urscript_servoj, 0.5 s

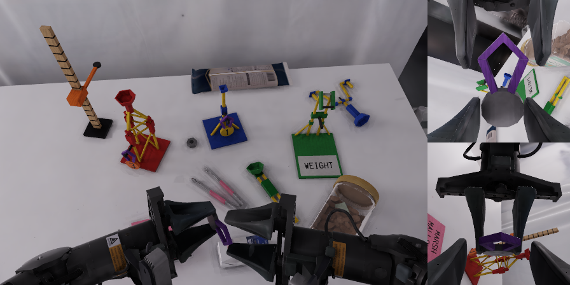R joints 39 64 -23 -62 -45 -18, 169 -13 238, 30 94 -16, 45 1 90, 53. L joints -33 68 -21 57 -48 23, 199 28 224, 38 -91 -18, -44 0 -90, 33. Camera 3 5 707, 58 1 -82, -4 -100 -4
servoj([0.6731, 1.1154, -0.4009, -1.0811, -0.7940, -0.3223]) # right
rq_move(125) # right
servoj([-0.5676, 1.1836, -0.3635, 0.9900, -0.8335, 0.3989]) # left
rq_move(174) # left

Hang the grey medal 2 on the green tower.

servoj([0.6890, 1.1438, -0.4096, -1.0317, -0.7934, -0.3732]) # right
servoj([-0.5665, 1.1791, -0.3665, 0.9823, -0.8375, 0.3932]) # left
rq_move(188) # left
